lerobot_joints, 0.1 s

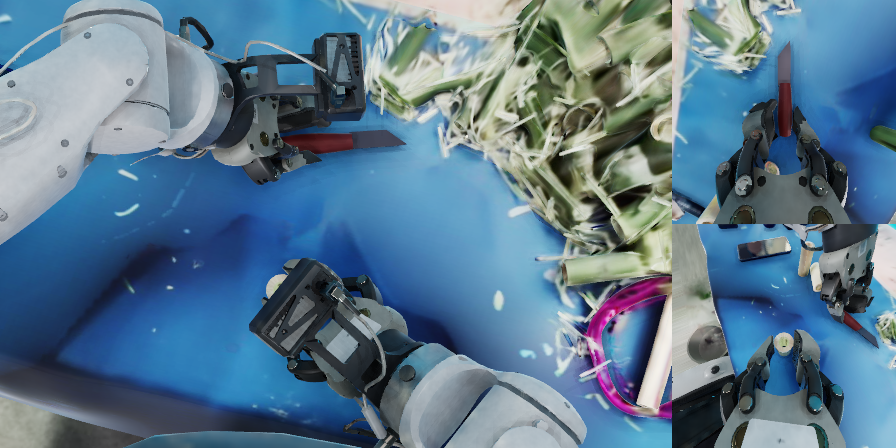R joints -92 -77 58 -106 -85 -29 30, 315 80 64, 39 79 -47, 90 -44 1, 26. L joints 45 -60 -36 -75 52 -40 -43, 459 96 16, 16 -52 -84, -96 -29 0, 20. Camera 190 8 995, 20 4 -98, 21 -98 0
{"right_j1.pos": -91.6, "right_j2.pos": -77.3, "right_j3.pos": 57.8, "right_j4.pos": -106.3, "right_j5.pos": -85.4, "right_j6.pos": -29.4, "right_j7.pos": 30.2, "right_grip.pos": 22, "left_j1.pos": 45.0, "left_j2.pos": -60.4, "left_j3.pos": -36.1, "left_j4.pos": -74.5, "left_j5.pos": 52.2, "left_j6.pos": -39.7, "left_j7.pos": -42.5, "left_grip.pos": 16}

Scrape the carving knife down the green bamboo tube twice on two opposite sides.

{"right_j1.pos": -91.8, "right_j2.pos": -77.1, "right_j3.pos": 57.8, "right_j4.pos": -106.2, "right_j5.pos": -85.4, "right_j6.pos": -29.3, "right_j7.pos": 30.9, "right_grip.pos": 0, "left_j1.pos": 45.7, "left_j2.pos": -57.5, "left_j3.pos": -36.5, "left_j4.pos": -78.4, "left_j5.pos": 50.2, "left_j6.pos": -39.9, "left_j7.pos": -44.1, "left_grip.pos": 0}
